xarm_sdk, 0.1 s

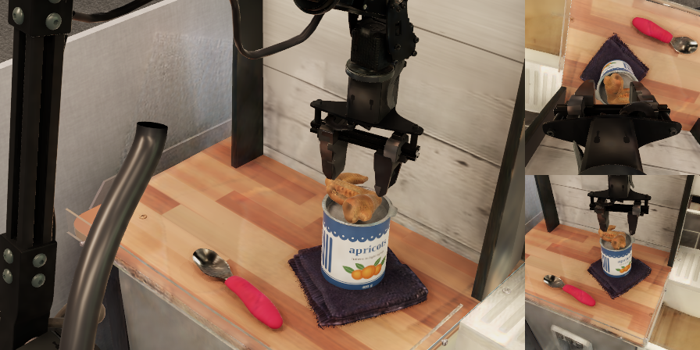R 329 15 144, -2 -1 -100, -32 95 0, 38. Camera -148 -392 549, 56 62 -55, 75 -67 0
arm.set_servo_cartesian([329.2, 15.0, 143.9, -180.0, -1.4, -161.4])
arm.set_gripper_position(642)

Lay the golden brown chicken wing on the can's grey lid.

arm.set_servo_cartesian([329.5, 15.5, 146.3, -179.6, -0.2, -161.3])
arm.set_gripper_position(647)
